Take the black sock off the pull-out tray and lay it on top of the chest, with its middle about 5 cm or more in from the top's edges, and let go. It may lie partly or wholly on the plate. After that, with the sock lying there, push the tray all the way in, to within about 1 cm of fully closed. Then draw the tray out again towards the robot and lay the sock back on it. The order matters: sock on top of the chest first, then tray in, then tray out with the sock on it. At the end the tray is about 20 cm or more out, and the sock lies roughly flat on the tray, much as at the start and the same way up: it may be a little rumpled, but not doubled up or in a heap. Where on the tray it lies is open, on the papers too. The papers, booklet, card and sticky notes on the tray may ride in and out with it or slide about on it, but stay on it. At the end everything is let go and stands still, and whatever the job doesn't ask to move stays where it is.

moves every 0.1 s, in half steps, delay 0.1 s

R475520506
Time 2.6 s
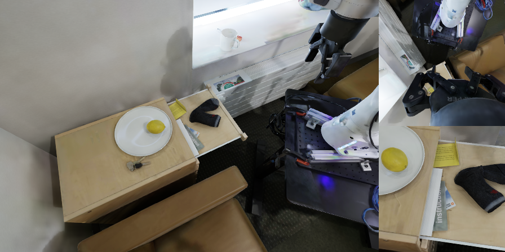C561 R591594347510599496494497400089e700513325

R450540514
R417570523
R397590529
R382604534
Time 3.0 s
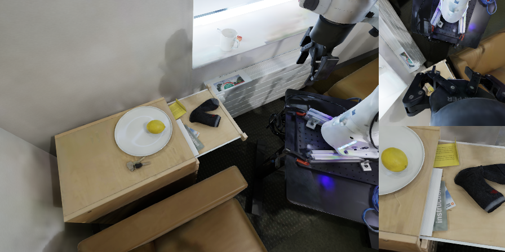C561 R583600349508600497494497400089e692509327

R375606538
R369602541
R365600543
R364600545
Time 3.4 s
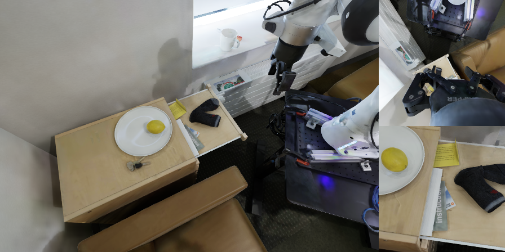C561 R566616353508600497493497400089e669503332

R362600544
R362602544
R362602544
R362604544
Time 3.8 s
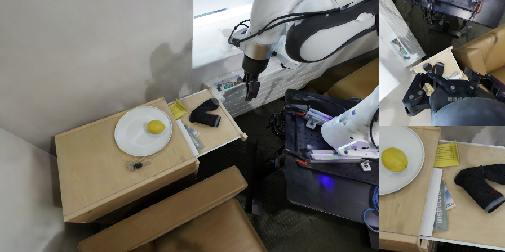C561 R549630358509600497493498400089e644504337

R362604544
R363608542499500502500
R366612541499504502500
R374620539500512507488
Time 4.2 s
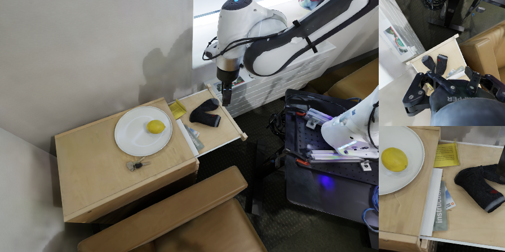C561 R532645363509600498493498400089e621512342

R382628537503520511488
R400624531505526515482
R416616524505528515491
R440576515504522509492
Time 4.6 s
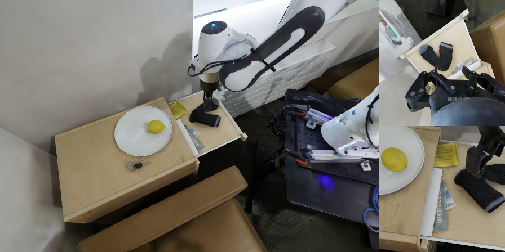C561 R518663368503600499484500401068e606522345

R460540509503514507500
R472510504502510504500
R482494503501506503500
R486490503501506503500
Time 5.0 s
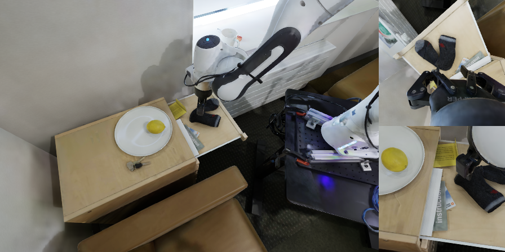C561 R514669368501600500480501402068e600528346

R492492502
R495494501
R496496502
R496496502
R496496502
R496496502
R496496500
R496496500
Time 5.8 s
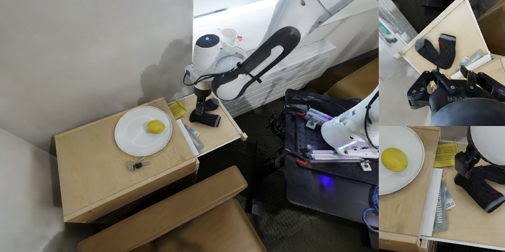C561 R514669369501600501479501402068e600528346

R497496498
hold
hold
hold
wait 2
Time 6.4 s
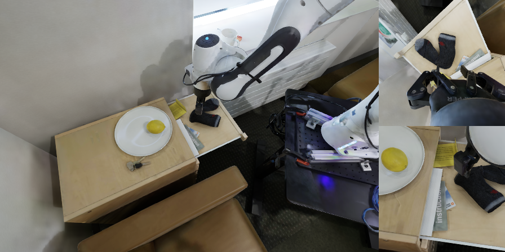C561 R513669369501600501478501402068e600528345

hold
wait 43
R503510499508500498500
R505518499516500496500
R508532498530498492500
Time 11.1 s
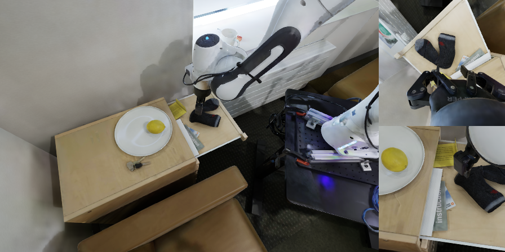C561 R514669369501600502477502403068e600528343

R508544498540498491500
R505558499547498491500
R503570499551498493500
R497584505543498495500
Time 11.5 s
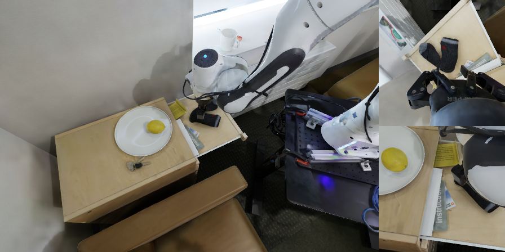C561 R517673367507597521478523405068e597530334

R490594508533496496500
R482576515521496501500
R473552521514496504500
R470530524510496503500
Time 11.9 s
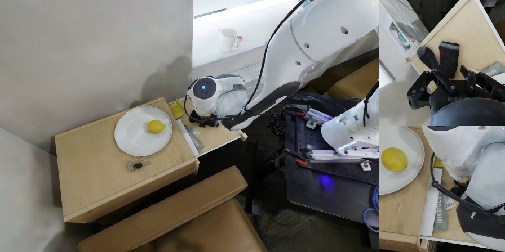C561 R520683366510594532479534408068e593536326

R470514519507496504500
R471510513505496503500
R476512509505496503500
R479514508505496503500
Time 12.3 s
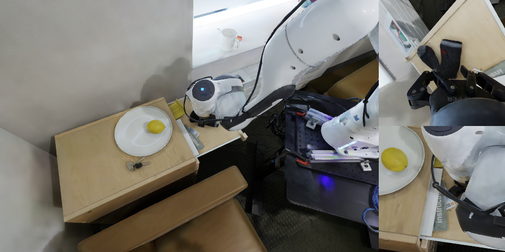C561 R519683367510594533479534409068e591538326

R482514508505496503500
R482514508505496503500
R482514508505496503500
R482514508505494503500
R482514508505494503500
R482514508
R483514506
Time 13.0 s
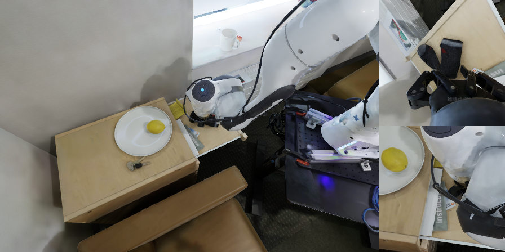C561 R518683367509594534479535409068e591538326

R483512506
R483512506
R483512506
R486512503
R491510504
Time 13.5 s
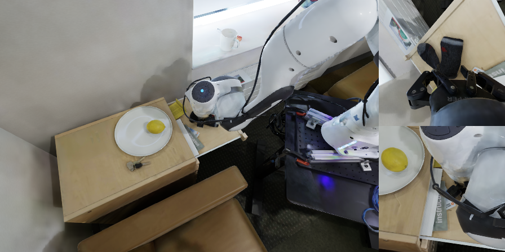C561 R517685368508593535480536409068e590539326

R495506501
hold
hold
hold
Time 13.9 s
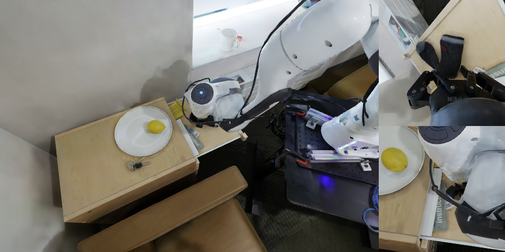C561 R516685368508593535480536409068e590540326

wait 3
R504508500498502499500
R505518499
R508524498498504499500
R507524497
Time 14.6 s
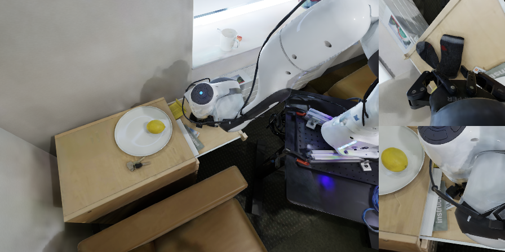C561 R517686368508593536480537409068e590541325

R504524498
R499524497
R498524496
R498526496
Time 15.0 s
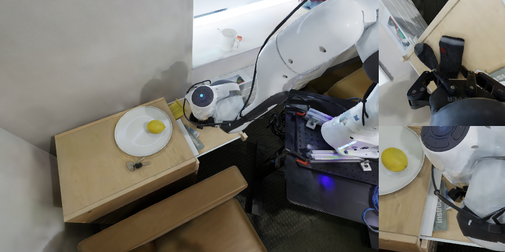C561 R517689368508593536480537409068e589542325

R498522496
R498516496
R499512495
R499512495
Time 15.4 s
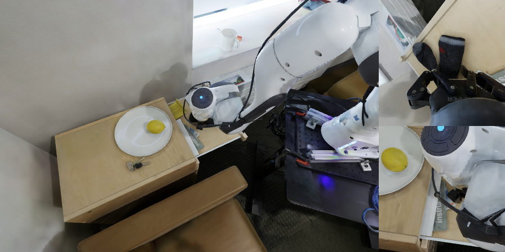C561 R517690368508593536480537409068e588544325

R499512495
R500512496
R500512496
R500512496
R500512496
R500512496
R500510496
R500510496
R500510496497502501460
R500510496497502501460
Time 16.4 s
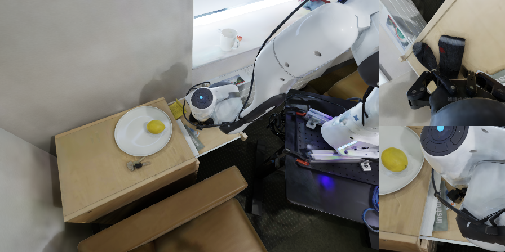C561 R516690368508593536479537409062e588544325

R500510496497502501460
R506514494498502499460
R510516494497502498460
R510516494497502498460
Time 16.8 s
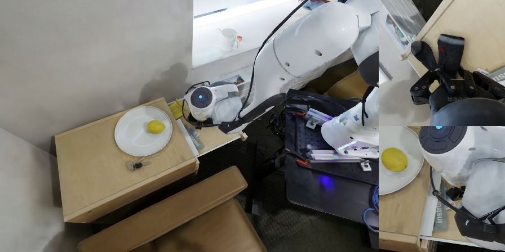C561 R516690368507593536479537409051e588544325

R510516494497502498460
R510516494
R510516494
R510516494
R510516494
R510516494
R510516494
R510516494
R510516494
R510516494
R510516494
R510516494
R510516494
R510516494
R510516494
R510516494
R510516494
R510516494
R510516494
R510516494
R510516494
R510516494
R510516494
R510516494
R510516494
R510516494
R510516494
R510516494
R512516495
R510516494
R512516495
R512516495
R513516494
R513516494
R513516494
R513516494
R513516494
R513516494
R513516494
R513516494
R513516494
R513516494
R513516494
R513516494
R513516494
R513516494
R513516494
R513516494
R513516494
R513516494
R513516494
R513516494
R513516494
R513516494
R513516494
R513516494
R513516494
R513516494
R513516494
R513516494
R513516494
R513516494
R513516494
R513516494
R513516494
R513516494
R513516494
R513516494
R513516494
R513516494
R513516494
R513516494
R513516494
R513516494
R513516494
R515490498
R520462502
R527422514
R533380522
R545348534
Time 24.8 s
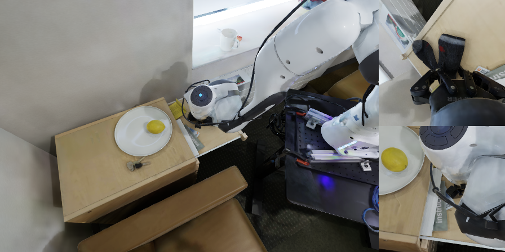C561 R515686370506593536477537410050e590540326

R556330538497498493490
R541340497497490493490
R523360453497484493490
R499394404497480493490
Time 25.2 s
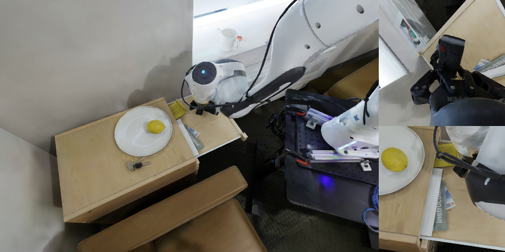C561 R515665374506593536477536410049e598530327

R481424375498478492490
R471444362498476492490
R460454367500476493490
R458456387501480494490
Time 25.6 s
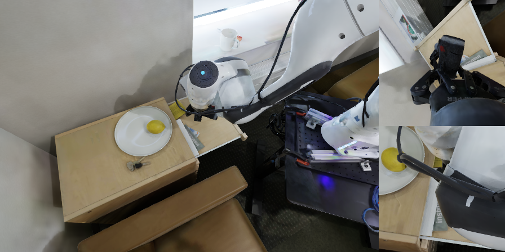C561 R509657354502594535487535407049e603525324

R458458403503482495490
R474468442503488495490
R488480474504492493490
R499490497504496493490
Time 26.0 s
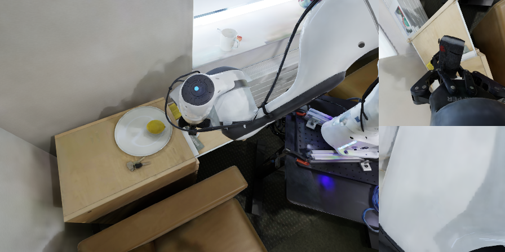C561 R503653341500594535493535406049e603525320

R506492506504498493490
R508492507501498494490
R508488507501498494490
R506488506501498494490
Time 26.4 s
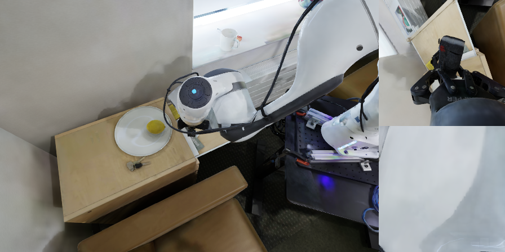C561 R503654341500594535494535407049e602526320

R507486504501498494490
R507488504501498494490
R507488504501498494490
R509488505
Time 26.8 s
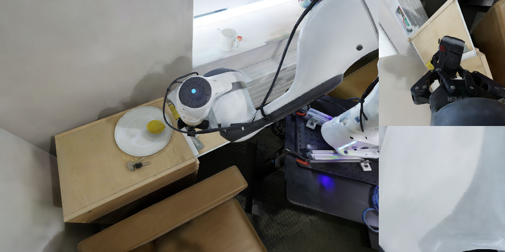C561 R503653341501593536493535407049e602526320

R509488505
R509488505
R507488504
R507488504
R506490501
R506490501
R506492501
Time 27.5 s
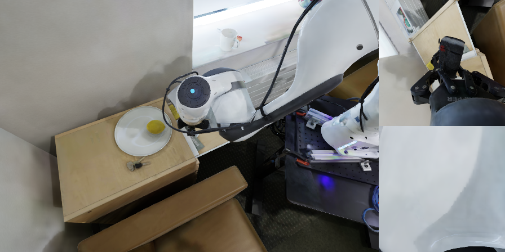C561 R503653342501593536493536407049e602526320

R506492501
R506492501
R506492501500496496460
R506492501499496497460
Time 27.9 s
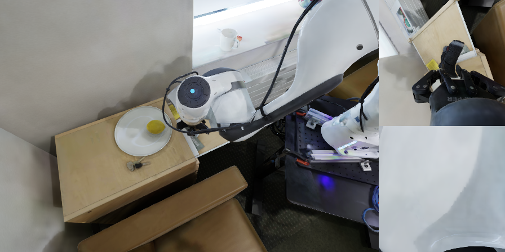C561 R503653342502593536494536407035e602526320

R506492501499496497465
R506492501499498497471
R500500500500500500475
R500500500500500500484
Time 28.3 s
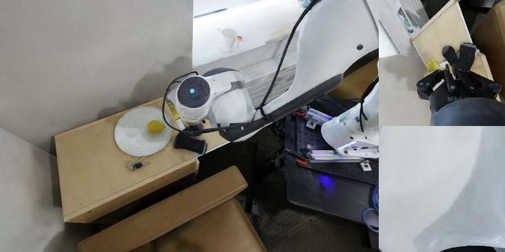C561 R503653342502593536494536407008e602526320

R500500500500500500493
hold
hold
hold
R497516486494502506540
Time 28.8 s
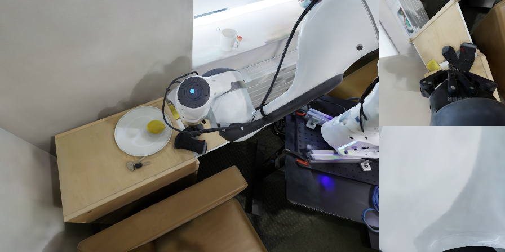C561 R504653342502593536494536407000e602526320

R494532471488506512540
R488558446482510519540
R491578429473514526540
R493594426470516527540
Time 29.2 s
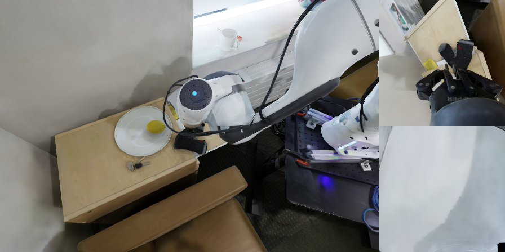C561 R501658336495595531490530405029e600528319

R496598428470516527539
R501592452478512517530
R503586472487510511522
R504556486491508507513
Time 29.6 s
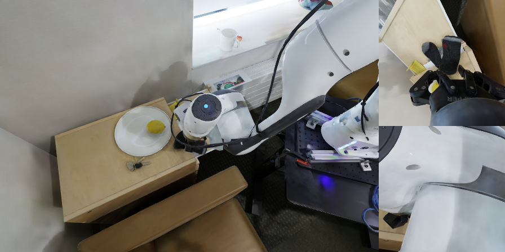C561 R500673328488597521483519403064e596533319

R501530491494506506500
R498508492495504504500
R497498493495504504500
R497494493496504502500
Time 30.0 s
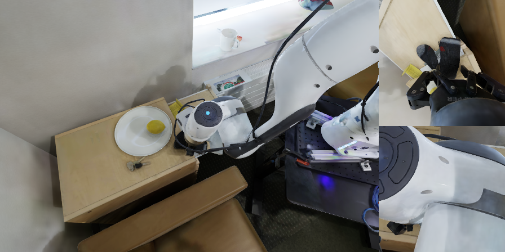C561 R500677328487597520482518403069e594536318

R499496495496504502500
R501496494496504502500
R501498494496504502500
R501498494496504502500
R501498494496504502500
R501498494496504502500
R501498494496504502500
R503498495
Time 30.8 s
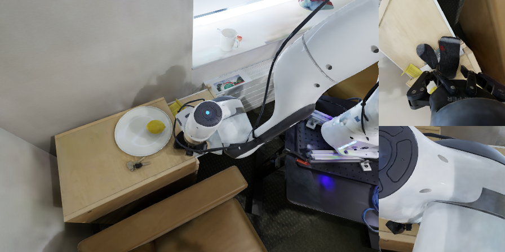C561 R500677328486597520481517403069e594536318

R505498496
R505498499
R505498499
R505498499
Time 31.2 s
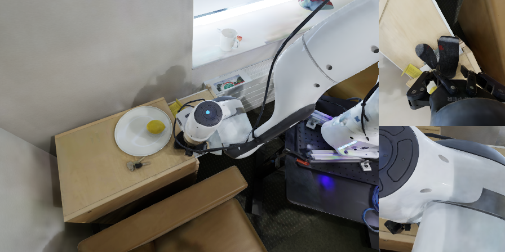C561 R500677327486597519480516403069e594536318

R505500499
R507500500
R507500500
R507500500
R507500500
R507500500
R505498499
R504498500
R503496499
R503496499
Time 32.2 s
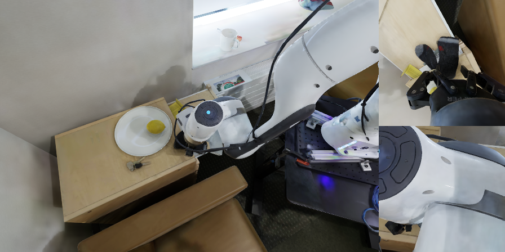C561 R500677327486597519480516403069e594536318

R503496499
R503496499
R502496501
R502496501
R502496501
R503496499
R503496499
R503496499
R502496501
R500496500
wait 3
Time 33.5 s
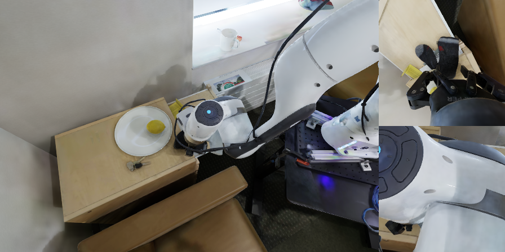C561 R500677327486597519480516403069e594535318

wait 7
R502512501
R502522501
R499528502
R496528502
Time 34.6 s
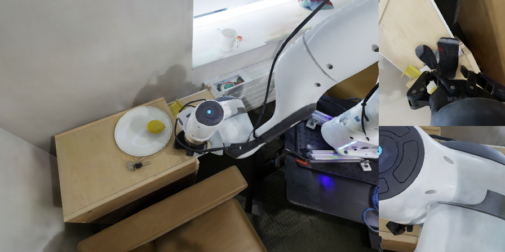C561 R501677327487597519480516403069e594536318

R492532502
R489534503
R486536503
R484536504
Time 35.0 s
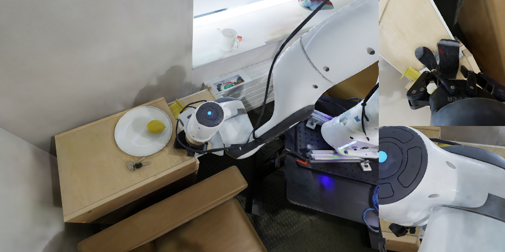C561 R502679328487597519480516403069e594536318

R482534503
R480528502
R478522501
R478518498
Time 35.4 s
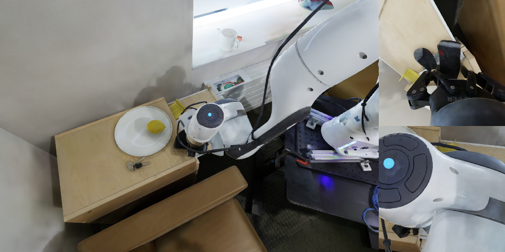C561 R502682328487597519480516403069e593538318

R478516498
R479514499
R484514500
R486512501
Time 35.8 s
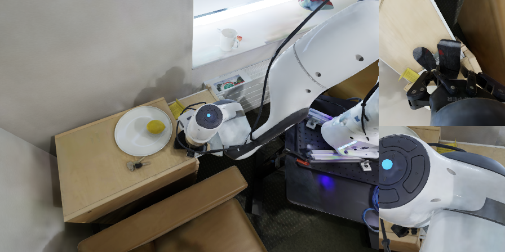C561 R501682328487597519480516403069e592539318

R486512501
R486510501
R487510499
R487512499
R487512499
R488512500
R488512500
R488510500
R488510500
R488510500
R488510500
R488510500
R488510500
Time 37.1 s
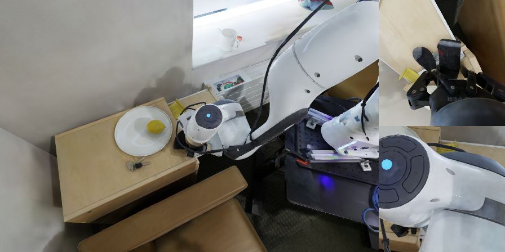C561 R501683328487597519480516403069e592539318

R490508501
R493506500
R493506500
R493506500
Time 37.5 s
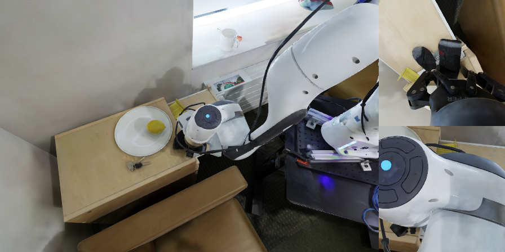C561 R500683328486597519480516403069e592539318

R494506499
R494506499500500500460
R494504499500500500460
R495506497500500500460
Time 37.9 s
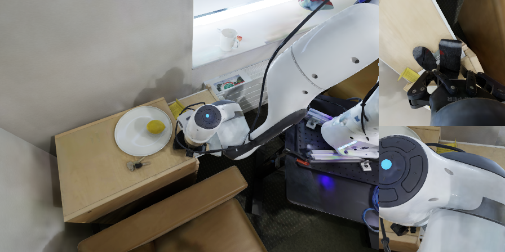C561 R501682329487597519479516404058e592539318

R494508490499498502460
R494510490499498502460
R494510490499498502460
R494512490499498502460
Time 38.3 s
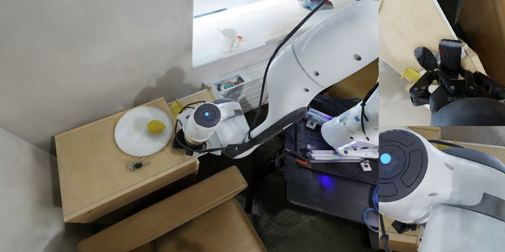C561 R501682329487597519479516404055e592539319

R494512490
R494512490
R494514490
R494514490
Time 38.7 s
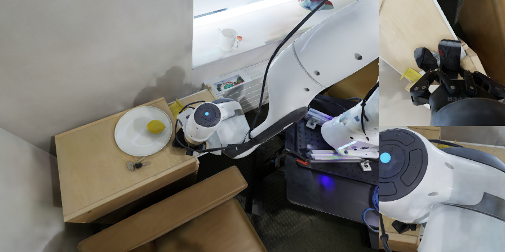C561 R501682329487597519479516404052e592539319

R494514490499496502460
R493514489499496502460
R493514489499496502460
R493516489
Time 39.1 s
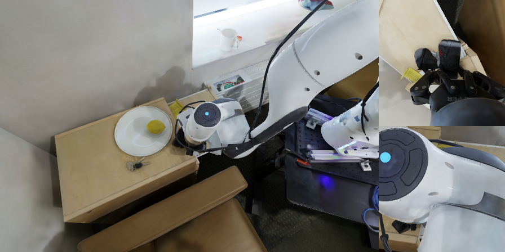C561 R501682329487597519479516404052e592539319

R493516489
R493516489
R493516489
R493516489
R493516489
R493516489
R491490488
R488464486
R477438480502494497490
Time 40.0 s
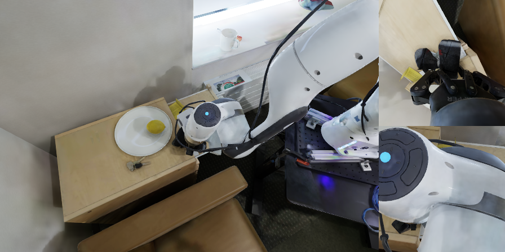C561 R500681329487597519479516404051e592538319

R465414472505492491490
R454418461514486480490
R446430454520480470490
R443460447523480469490
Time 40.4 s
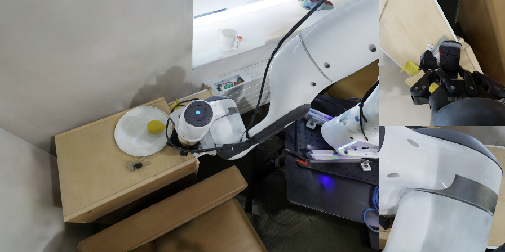C561 R494672325492597522483520403051e592539317

R438490447522480471490
R450510466518484481490
R455528473514488488490
R463532480512492491490
